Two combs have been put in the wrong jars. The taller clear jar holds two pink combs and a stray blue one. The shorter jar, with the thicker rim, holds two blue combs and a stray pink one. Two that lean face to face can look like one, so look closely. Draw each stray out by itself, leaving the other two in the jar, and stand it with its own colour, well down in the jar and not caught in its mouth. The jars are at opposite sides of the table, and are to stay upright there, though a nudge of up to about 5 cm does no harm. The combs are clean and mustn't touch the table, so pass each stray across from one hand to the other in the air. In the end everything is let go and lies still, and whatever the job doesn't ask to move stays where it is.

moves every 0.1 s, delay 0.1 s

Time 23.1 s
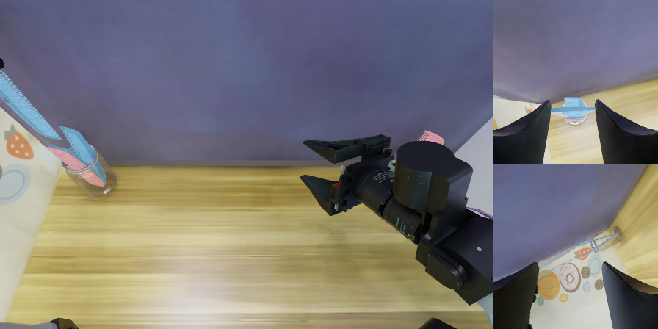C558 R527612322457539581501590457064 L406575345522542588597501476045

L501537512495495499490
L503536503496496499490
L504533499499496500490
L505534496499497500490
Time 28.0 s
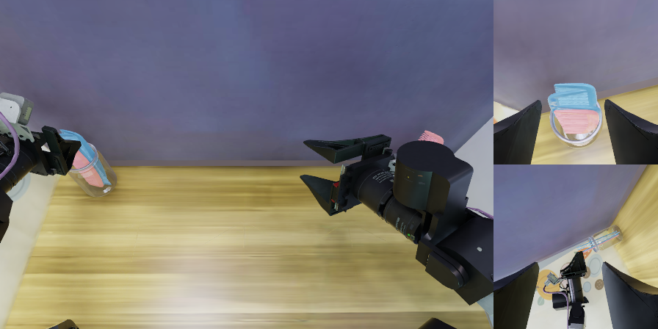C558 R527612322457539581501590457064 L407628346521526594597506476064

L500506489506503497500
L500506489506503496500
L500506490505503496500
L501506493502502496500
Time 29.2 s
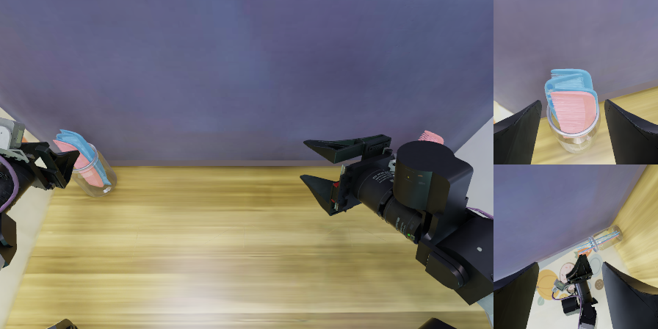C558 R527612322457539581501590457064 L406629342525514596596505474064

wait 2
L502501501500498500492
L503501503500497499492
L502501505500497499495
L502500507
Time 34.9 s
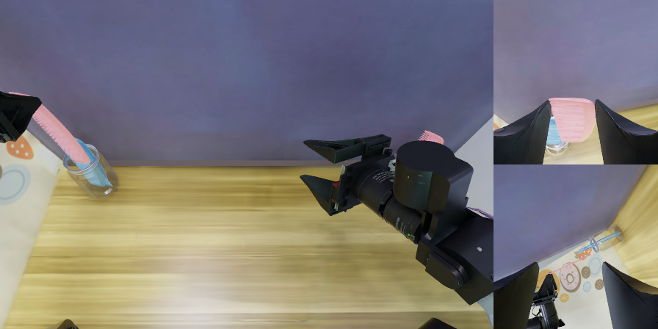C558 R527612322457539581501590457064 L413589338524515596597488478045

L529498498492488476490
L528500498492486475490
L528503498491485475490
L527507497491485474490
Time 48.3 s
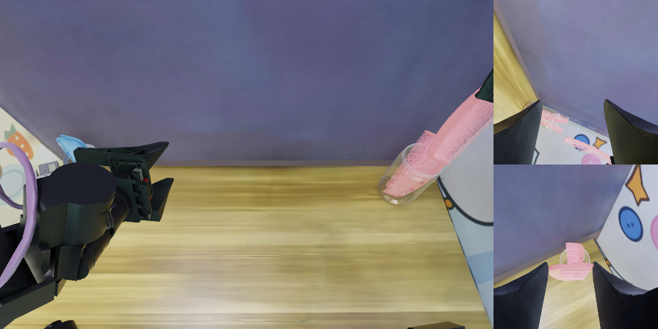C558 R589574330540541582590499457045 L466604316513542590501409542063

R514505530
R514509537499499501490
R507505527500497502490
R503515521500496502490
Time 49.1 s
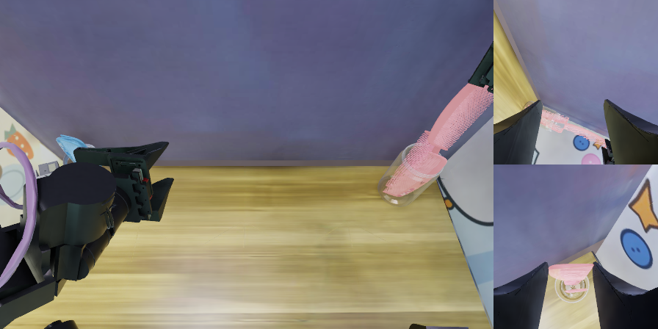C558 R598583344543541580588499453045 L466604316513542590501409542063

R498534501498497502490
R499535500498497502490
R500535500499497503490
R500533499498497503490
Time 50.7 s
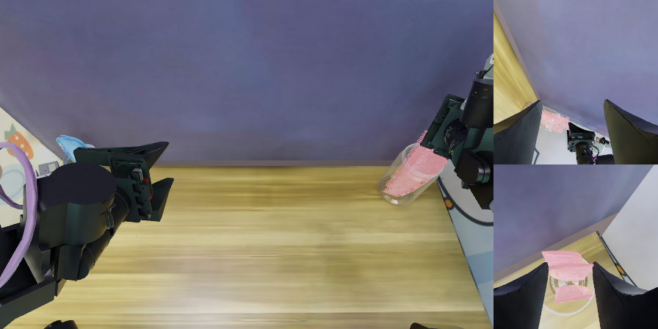C558 R600624345541548577589498454045 L466604316513542590501409542063

R493506500501498502490
R493506500501498502490
R494505500501498502490
R494502500
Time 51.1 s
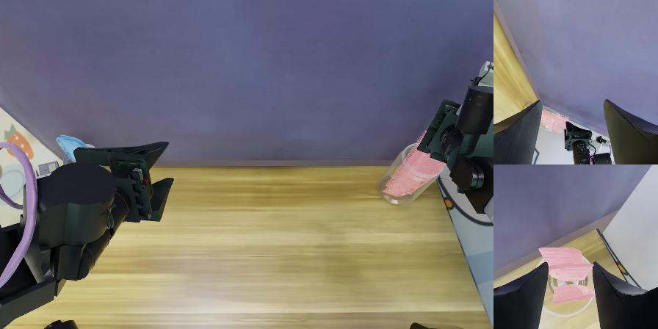C558 R600628345541549577589498454045 L466604316513542590501409542063

R494499501502498502490
R494498501502498502490
R495497501502498502490
R494497501502498502490
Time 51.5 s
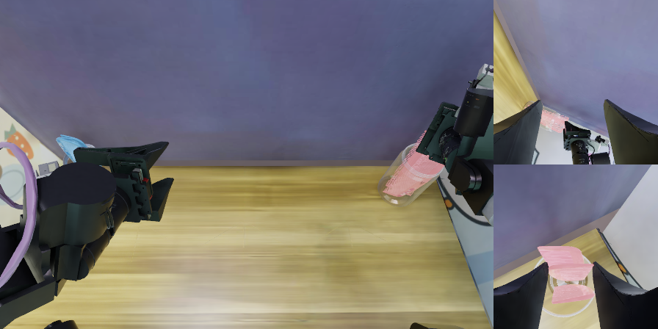C558 R600628345541549577589498454045 L466604316513542590501409542063

R494497501502498502490
R495498501
R496499501
R497500501
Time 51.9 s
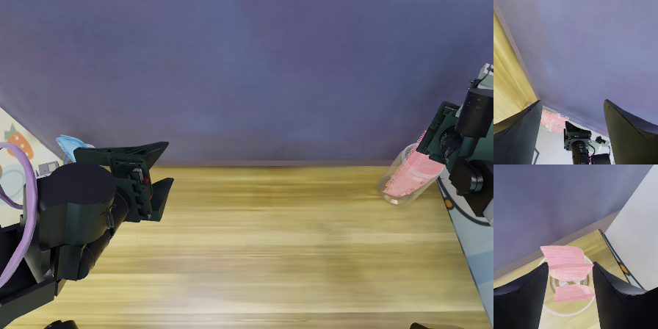C558 R599628345540548578589499455045 L466604316513542590501409542063

R498500500
hold
hold
hold
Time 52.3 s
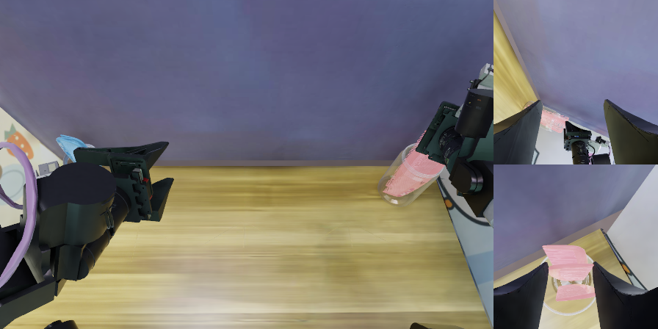C558 R599628345539548578589500455045 L466604316513542590501409542063

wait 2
R500500500500500499527
R500500500500500499527
R500500500500500499518
hold
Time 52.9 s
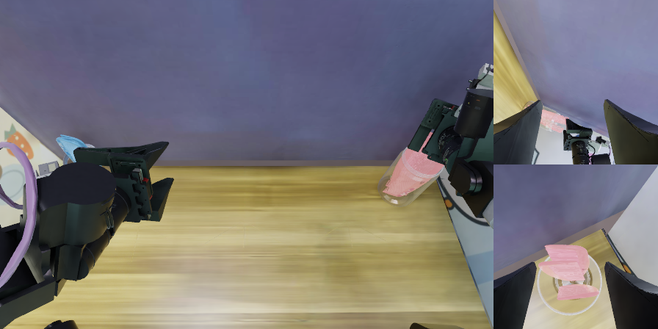C558 R598628345539548579590500456070 L466604316513542590501409542063

hold
hold
R499496494
R496491489
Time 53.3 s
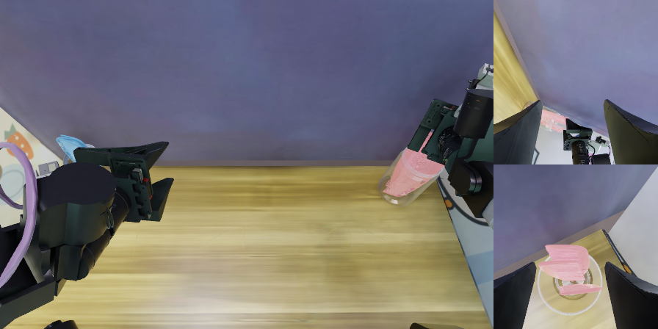C558 R598628345539548579590500456070 L466604316513542590501409542063

R492482481499501500508
R490477476499501500508
R488465475502502500507
R488453476505502500500
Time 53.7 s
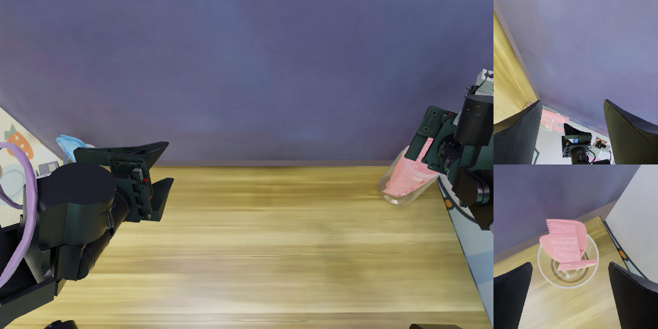C558 R594625337538551577590497457078 L466604316513542590501409542063

R490452480506503500500
R493458483505503501500
R497473491503503501500
R501483498503503501500
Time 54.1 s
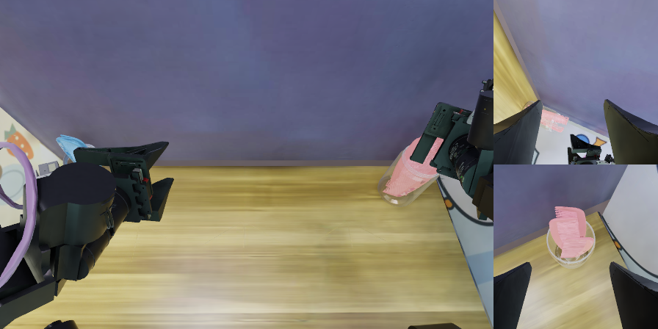C558 R590614330538549578590498457080 L466604316513542590501409542063

R502489501502503501500
R501492501
R501491501
R501491501
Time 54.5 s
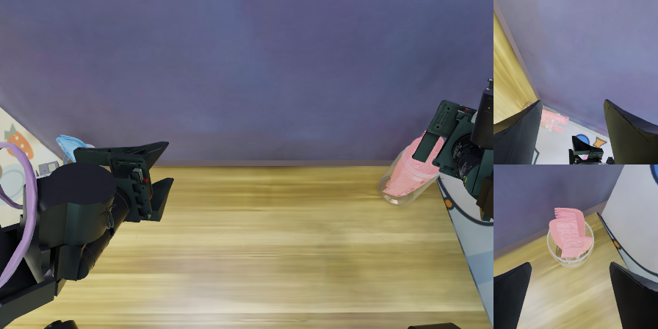C558 R590612329539549578590499456080 L466604316513542590501409542063

R501494502
R501498501
hold
hold
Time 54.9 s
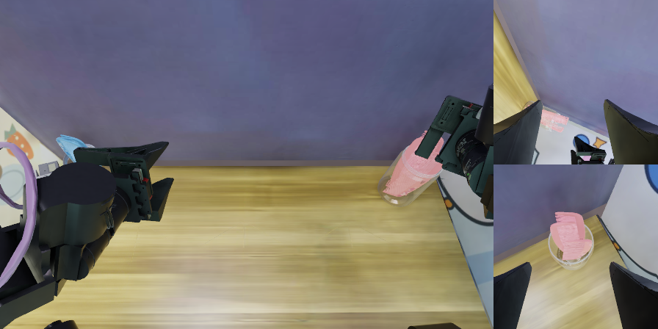C558 R590610329539548578589500455080 L466604316513542590501409542063

hold
hold
hold
hold
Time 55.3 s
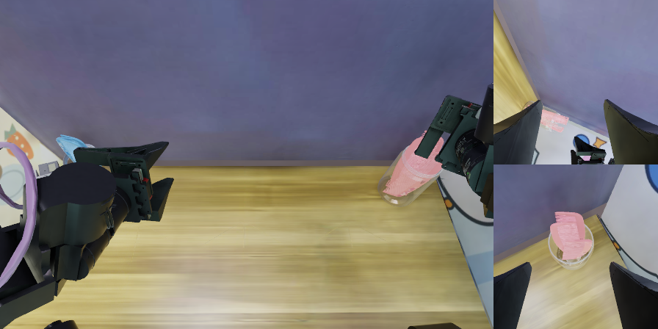C558 R590610329539548578589500455080 L466604316513542590501409542063

hold
hold
hold
hold
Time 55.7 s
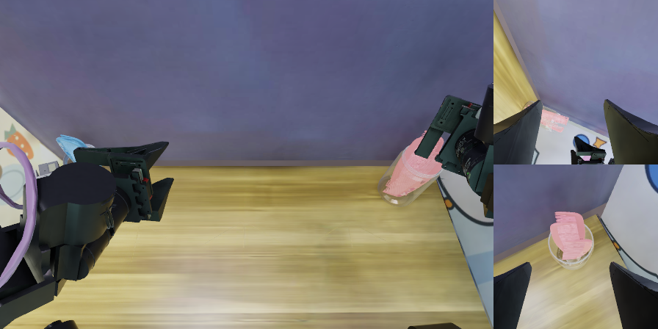C558 R590610329539548578589500455080 L466604316513542590501409542063

hold
hold
hold
hold
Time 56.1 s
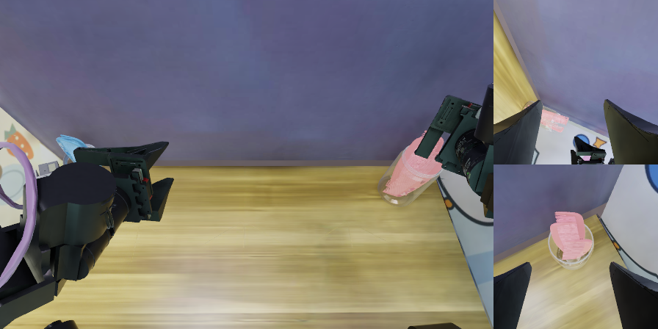C558 R590610329539548578589500455080 L466604316513542590501409542063

done
